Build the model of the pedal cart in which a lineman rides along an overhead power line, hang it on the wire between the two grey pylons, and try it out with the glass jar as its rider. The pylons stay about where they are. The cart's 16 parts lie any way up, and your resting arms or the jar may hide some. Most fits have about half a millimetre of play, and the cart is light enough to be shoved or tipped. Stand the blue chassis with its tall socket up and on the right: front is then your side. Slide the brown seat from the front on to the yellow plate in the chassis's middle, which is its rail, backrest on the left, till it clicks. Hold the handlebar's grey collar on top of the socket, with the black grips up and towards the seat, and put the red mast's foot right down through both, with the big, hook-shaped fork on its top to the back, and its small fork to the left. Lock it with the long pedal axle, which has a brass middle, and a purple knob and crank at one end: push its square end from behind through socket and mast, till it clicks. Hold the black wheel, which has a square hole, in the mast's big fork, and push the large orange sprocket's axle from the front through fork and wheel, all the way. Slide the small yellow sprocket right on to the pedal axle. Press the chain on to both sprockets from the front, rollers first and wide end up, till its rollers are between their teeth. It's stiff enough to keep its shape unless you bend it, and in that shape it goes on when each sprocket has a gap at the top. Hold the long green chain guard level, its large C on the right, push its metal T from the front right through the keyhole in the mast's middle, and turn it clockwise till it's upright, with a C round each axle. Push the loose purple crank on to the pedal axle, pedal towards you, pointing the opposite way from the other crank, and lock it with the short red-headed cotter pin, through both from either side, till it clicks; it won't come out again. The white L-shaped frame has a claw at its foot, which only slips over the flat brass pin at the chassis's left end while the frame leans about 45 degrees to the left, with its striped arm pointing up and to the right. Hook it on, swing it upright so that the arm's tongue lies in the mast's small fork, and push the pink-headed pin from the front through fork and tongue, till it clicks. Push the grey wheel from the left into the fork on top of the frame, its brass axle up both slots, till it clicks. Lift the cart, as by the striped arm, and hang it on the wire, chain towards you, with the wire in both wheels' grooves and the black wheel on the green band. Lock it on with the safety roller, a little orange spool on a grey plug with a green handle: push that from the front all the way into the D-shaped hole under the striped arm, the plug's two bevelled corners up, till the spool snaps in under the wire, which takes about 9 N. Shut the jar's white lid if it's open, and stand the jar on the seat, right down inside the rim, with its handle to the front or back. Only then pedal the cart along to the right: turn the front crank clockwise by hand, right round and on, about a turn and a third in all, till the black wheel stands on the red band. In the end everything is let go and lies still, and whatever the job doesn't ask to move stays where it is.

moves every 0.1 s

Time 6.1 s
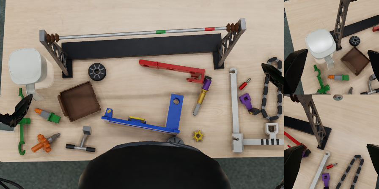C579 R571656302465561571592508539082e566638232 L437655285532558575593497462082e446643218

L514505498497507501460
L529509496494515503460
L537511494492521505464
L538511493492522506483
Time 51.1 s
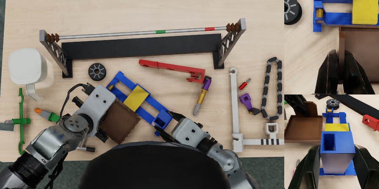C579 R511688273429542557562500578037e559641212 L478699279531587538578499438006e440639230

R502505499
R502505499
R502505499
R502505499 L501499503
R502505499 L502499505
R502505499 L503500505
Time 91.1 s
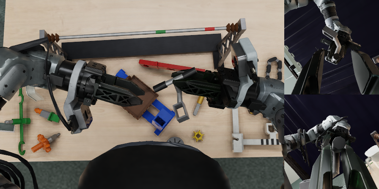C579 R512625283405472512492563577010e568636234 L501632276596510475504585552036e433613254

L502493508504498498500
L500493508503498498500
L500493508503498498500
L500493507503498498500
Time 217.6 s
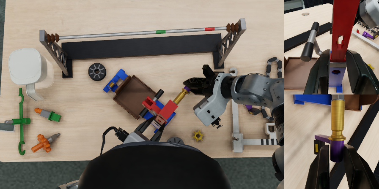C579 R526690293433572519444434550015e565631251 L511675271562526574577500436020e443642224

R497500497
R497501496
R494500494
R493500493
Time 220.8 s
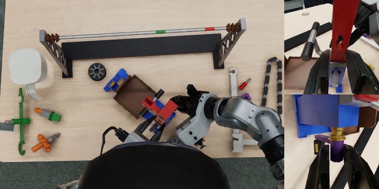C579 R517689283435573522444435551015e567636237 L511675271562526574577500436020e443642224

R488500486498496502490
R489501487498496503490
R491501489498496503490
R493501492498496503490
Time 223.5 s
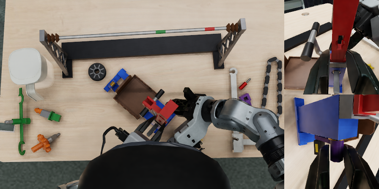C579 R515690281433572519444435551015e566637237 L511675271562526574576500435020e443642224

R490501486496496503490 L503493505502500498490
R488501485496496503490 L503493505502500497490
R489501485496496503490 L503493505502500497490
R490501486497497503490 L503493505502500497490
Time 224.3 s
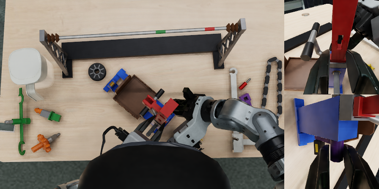C579 R515689281433572519444435551015e566637237 L511675271562526574576500435020e443642224

R497501493498498501490 L501497501500500499490
R498501495 L501498501
R500501497499499500490 L501499500
R502500499 L501500499499500499490
R503500500500501500490 L500501499
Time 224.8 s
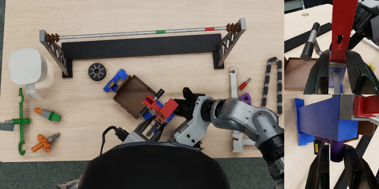C579 R515689281433572518443435550015e566637237 L511675271562526574576500435020e443642224

hold
hold
hold
hold
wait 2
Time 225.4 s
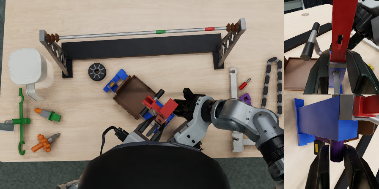C579 R515689280433572519444434551015e566637237 L511675271563526574576500435020e443642224

hold
R500500500500500500519 L500500500500500500514
R500500500500500500519 L499500501500500500511
R501500502500501500515 L500500500500500500509
R504501505500503499500 L499502499
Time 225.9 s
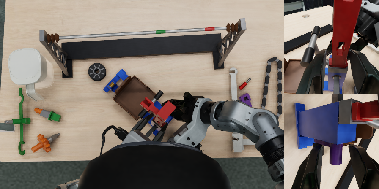C579 R514689279431571516444434550033e567637236 L511674271562524574577499436030e443642224

R507497504500503499500 L496501495
R511494504500503498500 L493500491
R515488503501503498500 L489498485
R518485505501503499500 L487498482
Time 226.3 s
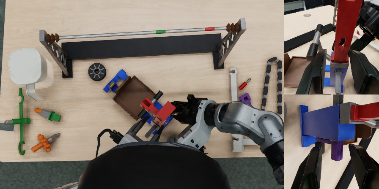C579 R516687277431571515443435550033e569636235 L508674269562525575577499436030e441640223

R517486506502503499500 L490497482
R514488507501503499500 L493497485
R510493507501503499500 L489502488500498504500
R508497508501504499500 L484506490500495508500
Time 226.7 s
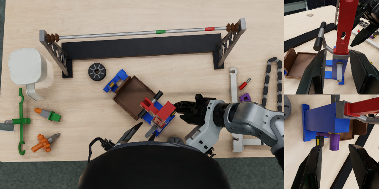C579 R519683277431571515444434550033e571634233 L504673266559525576579501438030e438637220

R506500508501504498500 L475511491499491513500
R507500508501504498500 L469514492497489517500
R507500509501504498500 L466516495496487519500
R507500509501504498500 L467515497495486519500
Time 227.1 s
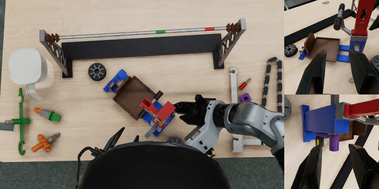C579 R519683276431570515444434550033e571634233 L494677264542537583586514451030e436635216

R507500509501504498500 L468516499494484518500e501497486
R507501509501504498500 L468517500493483516500e504499486
R507501509501504498500 L469517503491482515500
R507501509501504498500 L470517505490483513500
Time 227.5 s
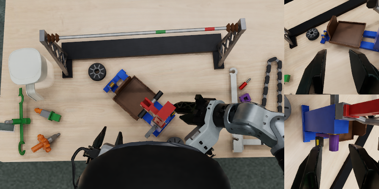C579 R519683276431570515444434550033e571634233 L485681266520546587591525466030e437635213

R507501509501504498500 L473517507487483511500
R507501509501504498500 L475518509486482510500
R507501509501504498500 L478517512484482507500
R506501507501503498500 L479518513483483505500
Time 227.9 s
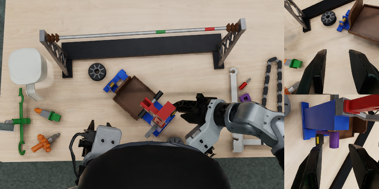C579 R520683277432571517444434551033e571634233 L476686272493560579594530485030e441639216

R504500505 L481517516481484502530
R503500503 L483516519481485500530
R502500502 L485516522479487498517
R502500502 L487516523478488495500e517511530
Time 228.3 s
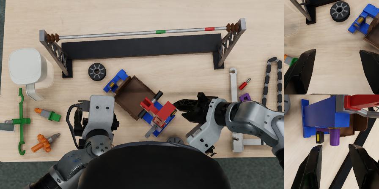C579 R520683278432571518444434551033e572634233 L472690281482575563597526497059e446643225

R501500502 L491515526478490492500e516508536
R501500502 L492514528478492491500
R502500502 L493511517484496494500
R501500502 L496510513486497493500
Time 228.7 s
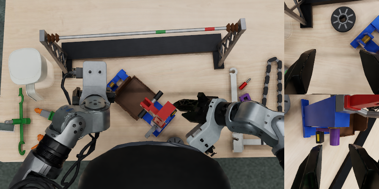C579 R520683278432571518444434551033e572634233 L471693291484587547599517501059e451645236

R501500502 L498507515488499492500
R501500502 L500505520489499492500
R501500502 L499506513490499493500
R501500502 L498505509492499495500
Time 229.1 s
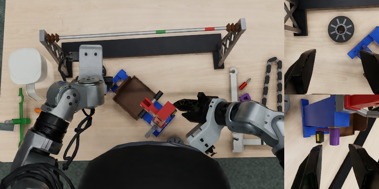C579 R520683278432571518444434551033e572634233 L471695298492593535600508502059e452642246

R501500502 L499503508494500495500
L500501508495501496500
L500501508496501497500
L499500507496501497500
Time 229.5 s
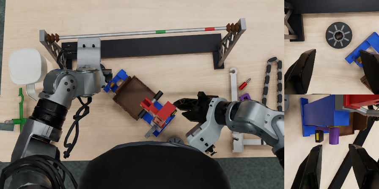C579 R520683278432571518444434551033e572634233 L471695301497595531600503502059e453640251

L499500506496501498500
L499501506496501498500
L498500505497501499500
L499500503
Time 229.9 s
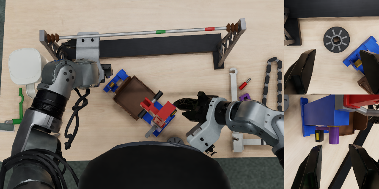C579 R520683279432571518444434551033e572633233 L471696303500596527600499502059e454638254

L498499501
L498499501
L499498502
L498498502
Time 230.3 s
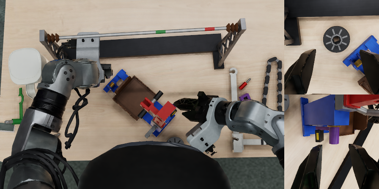C579 R520683279432571518444435551033e572633233 L471696303500596526600499502059e454638255

L498498502
L499498502
L498498502
L498498502
L498497502
L498497502
L498497502
L498497502
L498497502
L499498502
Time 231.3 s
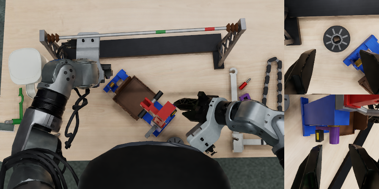C579 R520683279433572518444435551033e572633233 L471696303500597526600499501059e454637255

L499498502
L499498502
L499498502
L499498502
L499498502
L499498502
L499498502
L499499501
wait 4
L498507502
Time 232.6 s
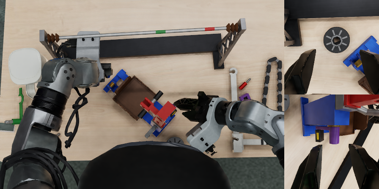C579 R521683279433572518444435551033e572633233 L471696303500596526600500501059e454637255

L499513504
L499512504
L501512502
L500512502
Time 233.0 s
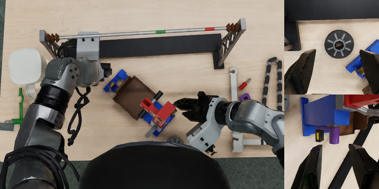C579 R521683279433572518444435551033e572633233 L471700304500596526600500501059e456636257

L501512503
L500510502499500500500
L501509502
L500509501
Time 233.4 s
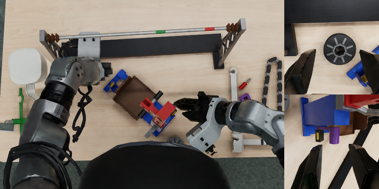C579 R521683279433572518444435551033e572633233 L471702305500597526600500501059e458636259

L501508501
L500507501
L501505501
L501503501
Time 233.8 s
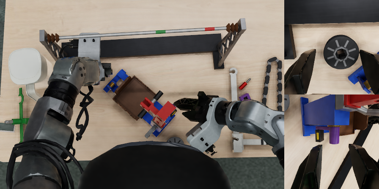C579 R521683279433572518444435551033e572633233 L470705306499597525600500501059e460635260

L502502501
L502501500500500500460
L502500500500500500460
L502500500501501500460
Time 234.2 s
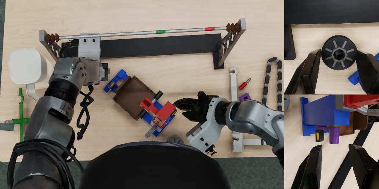C579 R521683279433572518444435551033e572633233 L470705306499597525600500501045e460635260

L503500500501501500460
L502500500500500500460
L500501499500500500460
hold
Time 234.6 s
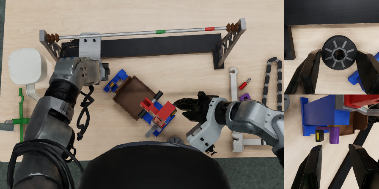C579 R521683279433572518444435551033e572633233 L471705306499597526600500501045e460635260

L502501500
hold
hold
hold
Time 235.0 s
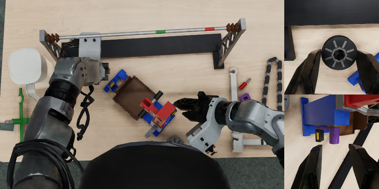C579 R521683279433572518444435551033e572633233 L471705306499597526600500501045e460635260

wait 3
R506486498500502505500 L500497499
R512472495499504510500 L500494499
R513460493499505516500 L501491501
R504470497500503513500 L501493502
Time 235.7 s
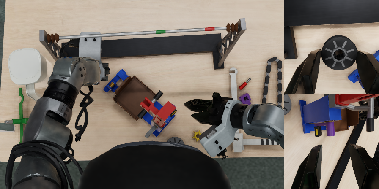C579 R525677277429567520451432554033e576630230 L470704306499597526600501500045e459635259

R504469497499503513500 L501490501
R507465495498505515500 L501485501
R508464494498505515500 L501484501
R506461495498506518500 L502484501
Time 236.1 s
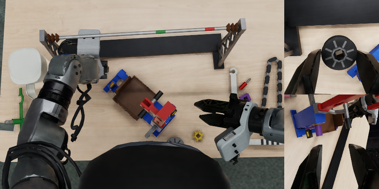C579 R529665275420555523466426558033e580625226 L470700306498597526600502500045e457635259

R507458495498507520500 L502485501
R505468496498506515500 L502489500
R503467498498506516500 L502489499505499501490
R503465497497507519500 L501488497510498503490
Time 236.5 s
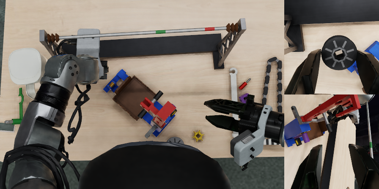C579 R531654274413540528485424563033e582620222 L470697305497596528600504500045e455637256

R503463496496509522500 L503480497517499505490
R501464498496510522500 L504472500521499507490
R499467500496510522500 L505468500523500508490
R498469501496509522500 L504468500524500509490
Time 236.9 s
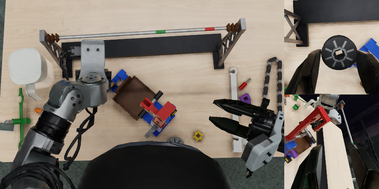C579 R531643273409520537511427567033e583618218 L472691302489587548599512502045e452642245

R495473502495509522500 L502470498524502510490
R493476502494510522500e494508486 L502471497524502510490
R491480504493510522500e492512486 L502472496524503510490
R491481506493510521500 L503473495523503510490
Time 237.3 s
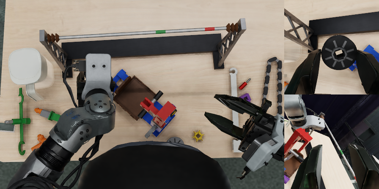C579 R529635274412499547537437568033e581620214 L472682300481570569597523503045e450645236

R489484509493509520500 L503473494523504511490e497503476
R488487509492509521500 L504474494523505510490e497502478
R486489512492509521500 L503474494523506511490
R485489514491509521500 L504474494522506510490
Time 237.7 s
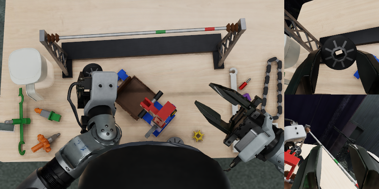C579 R525630279420482557558453567033e577626213 L473675298478547586594535505045e448645229

R484490517491508520500 L505475493521507510490
R483492519491508520500 L505476492521507510490
R486494517493507517500 L505477491521507511490
R488497514493505514500 L504479490520507512490
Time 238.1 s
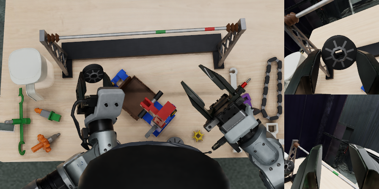C579 R520627285430471566572471563033e573632215 L474668296481524595590544506045e446644226

R492498509495503509500 L504480490519507512490
R494498506496501507500 L505481490519508512490
R496499502498500504500 L505482490518508513490
R497499500 L505482490518508514490
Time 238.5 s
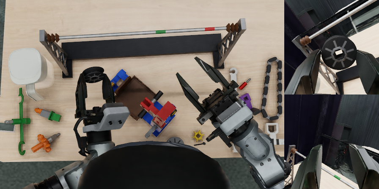C579 R518626289435468569576479562033e570635217 L476661293489499599583555510045e444642225

R498500498 L506482491517509514490
R498500498 L506482492517509514490
R498500498 L506482492517509514490e496497497
R498500498 L507483492516509514490e496497497
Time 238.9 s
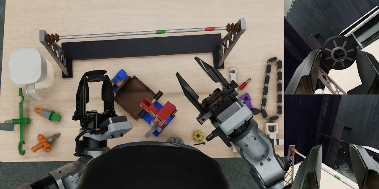C579 R518626289435468569576480562033e570635217 L478655291502478597574566513045e442641226

R498500498 L506482493516508515490
R498500498 L506482494516508516490
R498500498 L507483494516508517490
R498500498 L508485494515508517490
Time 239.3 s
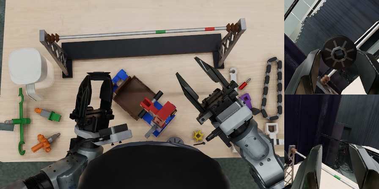C579 R518626289435468569576480562033e570635217 L481648290520459589561576521045e439638228

R498500498 L508485495514507517490
L508485495513507518490
L509485496513507519490
L511485496513507518490e493492502
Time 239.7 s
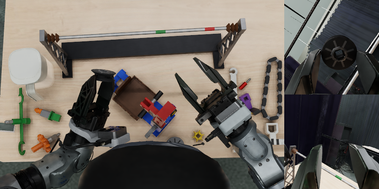C579 R518626289435468569576481563033e570635217 L484643289538452579546584529045e436635230

L511485497513506518490e493493502
L510484499513505519490
L510484500513505520490
L511483501513504520490
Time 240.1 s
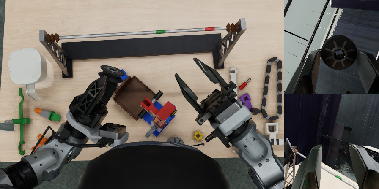C579 R518626288435468569576481563033e570635217 L488638288556453568528588538045e434632232

L511484502512504520490
L512484502512503520490
L512484503512503520490
L513484504512502520490
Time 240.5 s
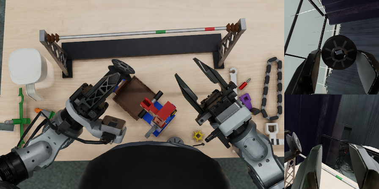C579 R518626288435468569576481563033e570635217 L493634289571460558509587549045e431627235

L514484505511501521490
L514484505511501521490
L515484506511500521490
L515485507511500520490
